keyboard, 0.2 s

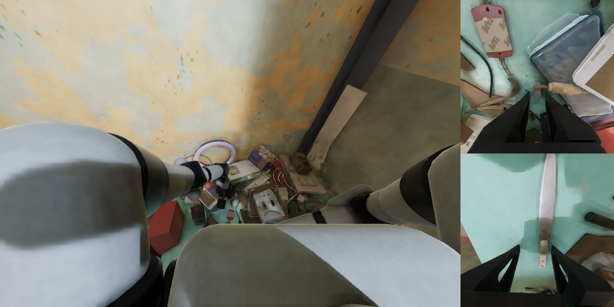R 139 747 156, 9 100 4, -36 0 93, 56. L -18 750 376, 0 100 -2, -97 0 23, 26. Base. Camera 762, 0 72 70, 100 -1 0

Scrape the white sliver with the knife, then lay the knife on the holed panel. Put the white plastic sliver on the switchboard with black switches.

R> f2 L> d1 f1
